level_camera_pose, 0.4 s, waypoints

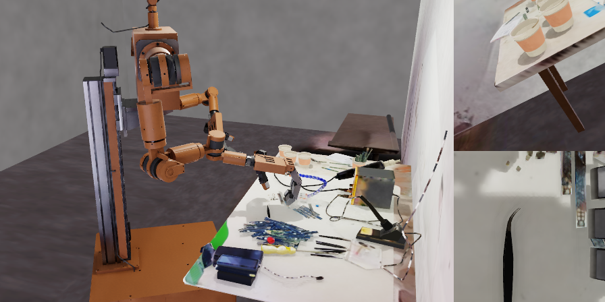R 193 804 1726, -24 97 10, -58 -22 79, 64, tips -132 -48 136, -165 -119 129, -143 -149 127, -119 -175 117. L 39 797 2330, 85 25 47, 48 2 -88, 121, tips -131 38 143, -217 178 106, -191 208 105, -162 233 93. Base. Camera 858, 0 34 94, 100 0 0
R548701681476597510442478579064t500500500i500500500m500500500r500500500 L510699833585525547548502412121t500500500i500500500m500500500r500500500 B500500500

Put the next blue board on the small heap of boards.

R548702681476597509441479578063t499500500 Li501499501
